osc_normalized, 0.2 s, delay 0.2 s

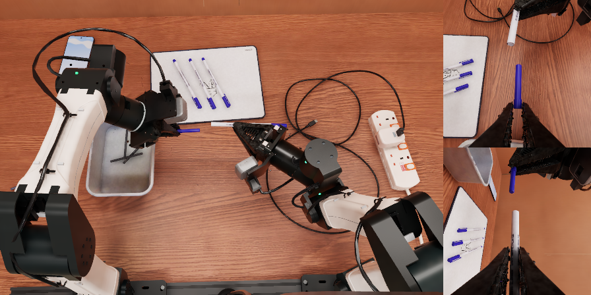R 324 -20 178, 60 80 -5, 7 1 100, 8. L 323 114 179, 1 -66 -75, -100 -4 2, 7. Camera 7 24 905, 35 -1 -93, -3 -100 0

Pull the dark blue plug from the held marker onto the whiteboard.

[0.002, -0.001, 0.001, 0.000, 0.000, 0.000, 0.96, 0.002, 0.000, 0.003, 0.000, 0.000, 0.000, 0.98]
